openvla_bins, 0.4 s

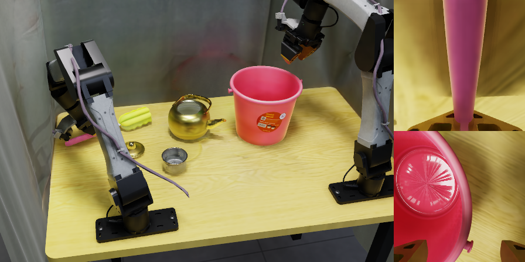R 291 -217 1299, -20 70 68, 79 -30 54, 49. L -309 -2 1357, 38 60 71, -49 -52 70, 1. Camera 852, 0 -79 -61

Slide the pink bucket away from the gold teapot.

126 136 136 128 128 128 136 128 128 128 128 128 128 2
